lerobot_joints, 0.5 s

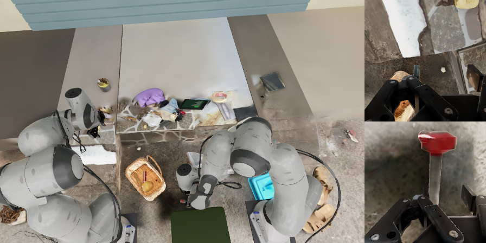R joints 42 36 20 -142 -9 164 -6, 126 -6 74, -24 -9 -97, -94 26 21, 51. L joints 48 4 -40 -135 5 138 115, 498 458 316, 0 0 -100, 95 -32 0, 70. Camera -100 46 1378, 50 -3 -87, -9 -100 -2
{"right_j1.pos": 41.7, "right_j2.pos": 35.7, "right_j3.pos": 20.5, "right_j4.pos": -141.9, "right_j5.pos": -9.4, "right_j6.pos": 164.0, "right_j7.pos": -5.9, "right_grip.pos": 58, "left_j1.pos": 48.2, "left_j2.pos": 4.4, "left_j3.pos": -39.8, "left_j4.pos": -134.9, "left_j5.pos": 4.7, "left_j6.pos": 137.9, "left_j7.pos": 114.8, "left_grip.pos": 80}

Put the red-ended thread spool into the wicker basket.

{"right_j1.pos": 45.3, "right_j2.pos": 44.1, "right_j3.pos": 16.5, "right_j4.pos": -137.5, "right_j5.pos": -11.5, "right_j6.pos": 168.2, "right_j7.pos": -5.7, "right_grip.pos": 11, "left_j1.pos": 48.2, "left_j2.pos": 4.4, "left_j3.pos": -39.8, "left_j4.pos": -134.9, "left_j5.pos": 4.7, "left_j6.pos": 137.9, "left_j7.pos": 114.8, "left_grip.pos": 80}
